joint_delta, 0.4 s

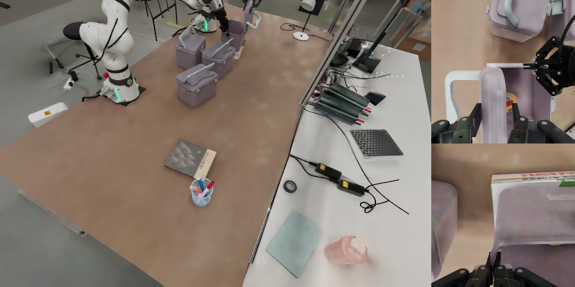R joints -82 -52 144 -73 -1 130 -110, 317 215 165, 50 7 -86, -15 99 -1, 5. L joints -47 -11 19 -124 -6 109 56, 408 284 323, -13 -10 -99, -98 -13 15, 43. Camera 855 -1161 849, -21 55 -81, 89 45 8

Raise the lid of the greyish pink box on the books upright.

R505510500491495499502541 L500496495494505507494501
